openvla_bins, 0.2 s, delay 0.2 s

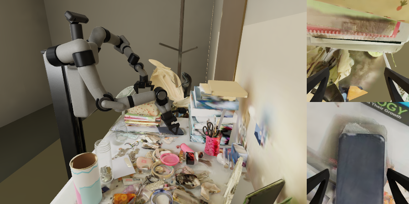R 113 158 1050, 31 82 48, 29 40 -87, 89. L -61 -50 1209, 1 94 34, -100 -2 10, 89. Camera 539, 0 -94 -34

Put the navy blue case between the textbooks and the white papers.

128 128 128 128 129 128 171 128 128 128 128 128 128 252
